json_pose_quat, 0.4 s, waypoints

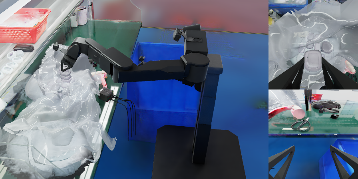R 368 -227 4, 92 0 -39, 1 -100 1, 99. L 691 180 258, 54 -1 -84, 2 -100 2, 46. Camera 103 1563 1107, 12 -82 -56, -99 -15 0
{"right": {"position": [0.368, -0.227, 0.004], "rotation": [0.004, 0.832, 0.006, 0.554], "gripper": 0.099}, "left": {"position": [0.691, 0.180, 0.258], "rotation": [0.009, 0.960, 0.014, 0.279], "gripper": 0.046}}

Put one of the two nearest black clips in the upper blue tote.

{"right": {"gripper": 0.100}, "left": {"position": [0.690, 0.177, 0.247], "rotation": [0.014, 0.962, 0.018, 0.274], "gripper": 0.062}}
